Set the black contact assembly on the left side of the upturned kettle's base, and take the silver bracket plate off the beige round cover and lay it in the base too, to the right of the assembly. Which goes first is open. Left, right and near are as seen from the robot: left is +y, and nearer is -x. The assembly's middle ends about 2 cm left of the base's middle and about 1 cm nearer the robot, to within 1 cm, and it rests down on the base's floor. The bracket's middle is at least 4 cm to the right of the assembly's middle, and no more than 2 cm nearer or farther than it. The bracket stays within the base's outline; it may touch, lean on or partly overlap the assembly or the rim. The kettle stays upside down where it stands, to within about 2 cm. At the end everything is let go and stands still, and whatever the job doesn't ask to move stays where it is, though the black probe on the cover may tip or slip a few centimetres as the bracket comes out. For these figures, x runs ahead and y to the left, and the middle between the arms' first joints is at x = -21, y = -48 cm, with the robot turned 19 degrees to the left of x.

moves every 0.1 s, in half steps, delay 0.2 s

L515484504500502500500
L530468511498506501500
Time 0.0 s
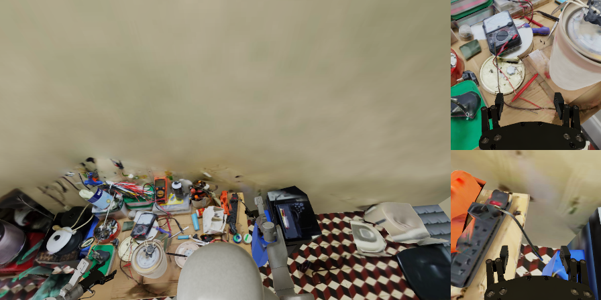C548 R538813400481558579598503522070e561774269 L359784312537561570588500453069e388735207

L553452517498510501500e487458486
L569442521498512501500e483446487
L572462518495514505495
L569478519497512503495
L565482520498512501500
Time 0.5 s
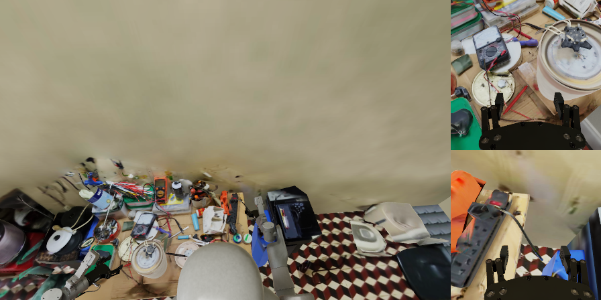C548 R538813400481558579598503522070e561774269 L372773316541563566585500447068e386729205

L566490523498512501494e484472504
L566500523497510503494e482470505
L563510513495510503500
L545506510498506499500
L535502510498504499495
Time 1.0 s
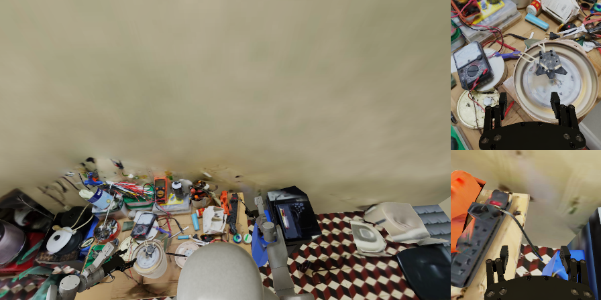C548 R538813400481558579598503522070e561774269 L388771322545565561580501440060e384725206

L532502511498504501495
L530500511499506502500
L525500507
L519502505
L517502505500502500500
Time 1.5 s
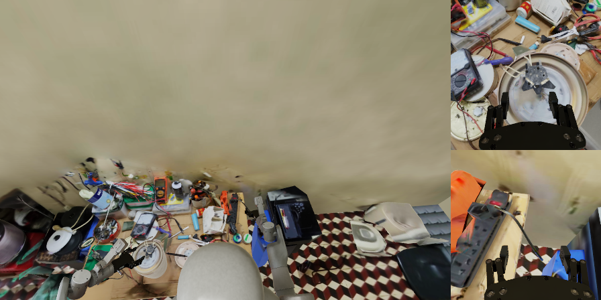C548 R538813400481558579598503522070e561774269 L395772324547566559578500437055e382725208

L513500506
L513500506500504500500
L513500504
L512500503
L510500503
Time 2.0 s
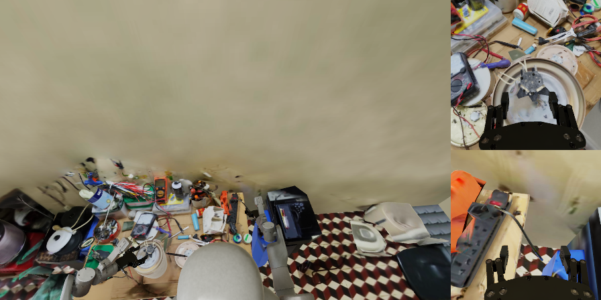C548 R538813400481558579598503522070e561774269 L399772325548566558577500436055e382725208

L508498502
L504498501
L501498502
hold
hold
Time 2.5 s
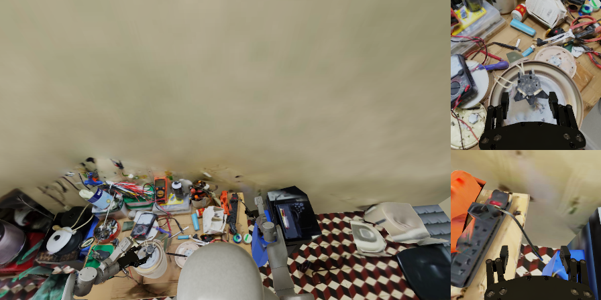C548 R538813400481558579598503522070e561774269 L400772325548566558577500436055e381725209

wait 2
L511508511
L521516521
L519512514
L514510510
L513512512
L514514510
L510512509
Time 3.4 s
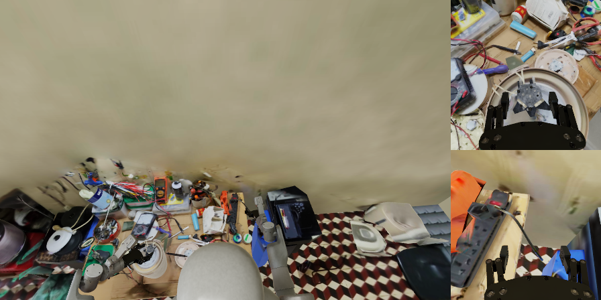C548 R538813400481558579598503522070e561774269 L403775329548566558577500436055e379725212

L505508505
hold
hold
L500500500498500499468
L500500500498500499468
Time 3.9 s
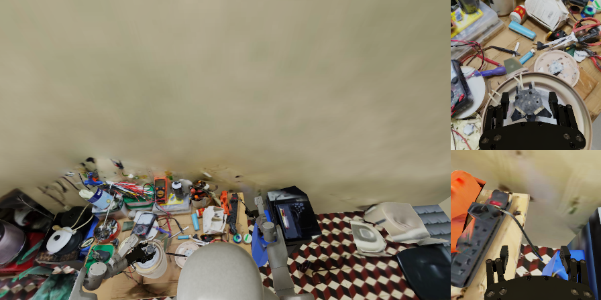C548 R538813400481558579598503522070e561774269 L405777330548566558577500436055e378725213

L500500500500500500479
L500500500500500500489
L500500500500500500489
L500500500500500500489
L500486500
L500472500
L502478501
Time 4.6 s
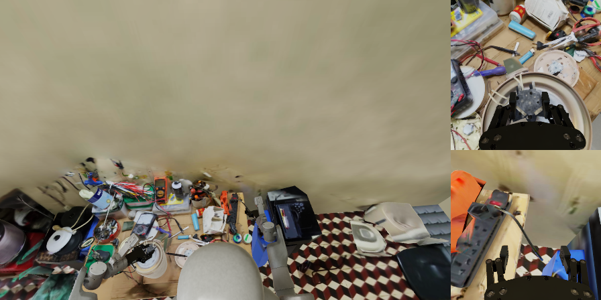C548 R538813400481558579598503522070e561774269 L404776330548567557577499436035e378725214

L500492500
hold
hold
L487500486
L475500476
L478502483
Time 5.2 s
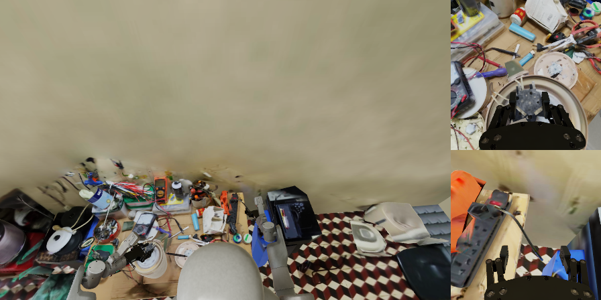C548 R538813400481558579598503522070e561774269 L404773330549566557576500435035e379725213

L482504484500496500490
L480504482
L480504482
L483502487
L488506490500496500490
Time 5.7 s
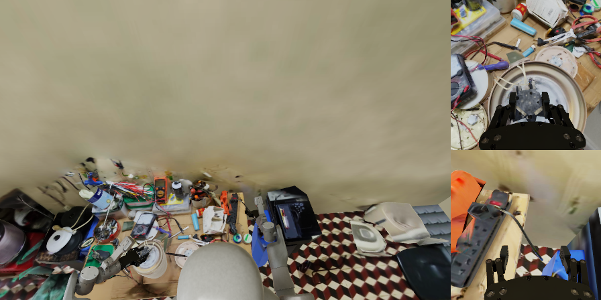C548 R538813400481558579598503522070e561774269 L399774325548566558577500436035e381725209

L491508493
L493508494
L495506495
L497510495
L499512496
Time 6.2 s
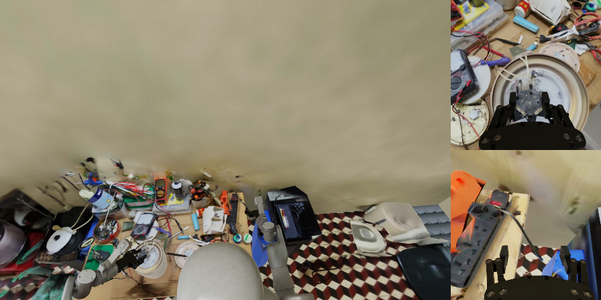C548 R538813400481558579598503522070e561774269 L397775324547566559578500438035e382725208

L497512497
L497508497
L498504499
L500502500500500500523
L500502500500500500523
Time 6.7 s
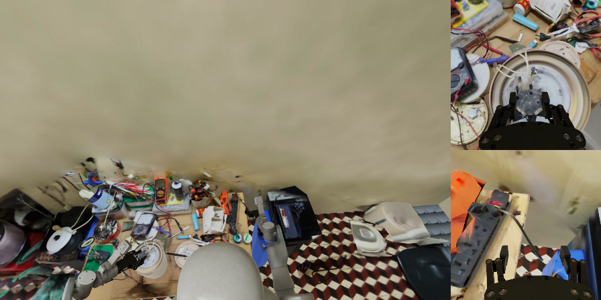C548 R538813400481558579598503522070e561774269 L397777324547566559578500437035e382725208

L499502498500500500517
hold
hold
hold
hold
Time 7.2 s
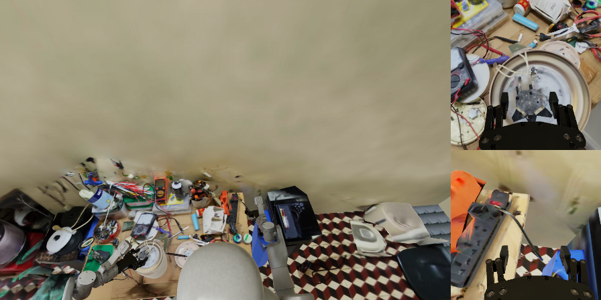C548 R538813400481558579598503522070e561774269 L397777323547566559578500437056e383725207

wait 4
L501476498
L499454496
L528462510505502497500
L557482520508504494500
L563490520508506492500
L562494522508506492500
L567500527508506492500
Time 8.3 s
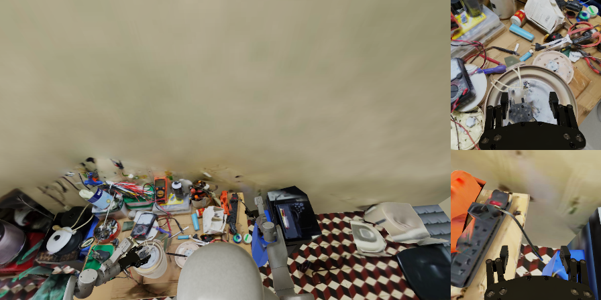C548 R538813400481558579598503522070e561774269 L405770325550562560577499436056e383726208

L573500527510506493500
L548498515505506495500
L548498515505506495500
L559500525508506494500
L574500525508506492500
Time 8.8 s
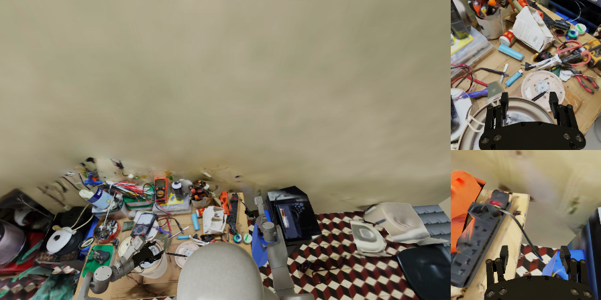C548 R538813400481558579598503522070e561774269 L418771331556555562575499434056e381729211

L548498515505504495500
L550502516505506495500
L560508523508506494500
L567510521508506492500
L557516520508506494500
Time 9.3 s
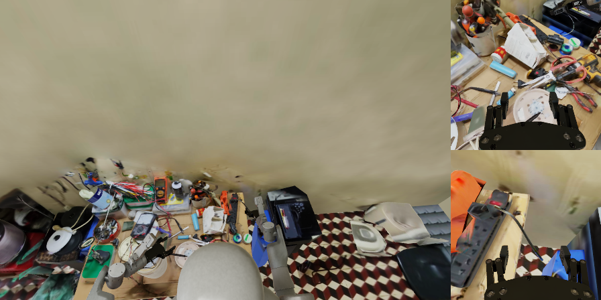C548 R538813400481558579598503522070e561774269 L433772336561548563572499431056e378730217

L549524518507508496500
L532530513493506510500
L519530507481504524500
L513524504480508528500
L508528502477508529500
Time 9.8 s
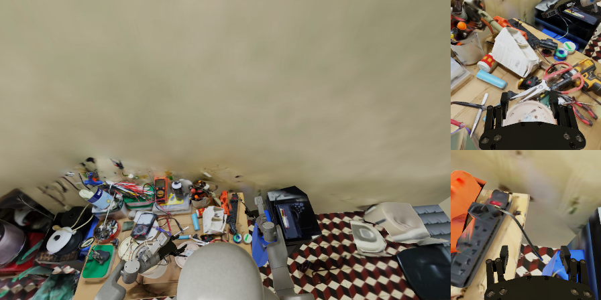C548 R538813400481558579598503522070e561774269 L442780340561553559570500428056e373730229

L501532502479506529500
L499534504481506530500
L498536508479506529500
L503532513482506526500
L506536514483504524500
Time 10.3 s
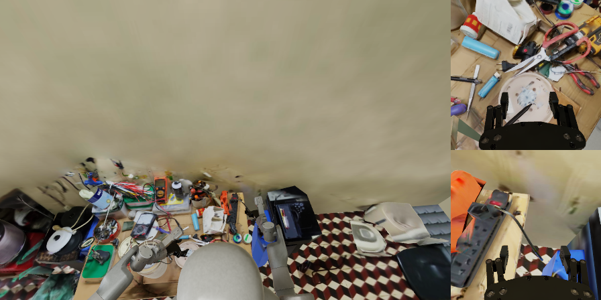C548 R538813400481558579598503522070e561774269 L442793337545580540566501425056e370729246

L504546509480504526500
L506550508478504525500
L504552507478504525500
L506528508490504514500e496464572
L484524514492504521500
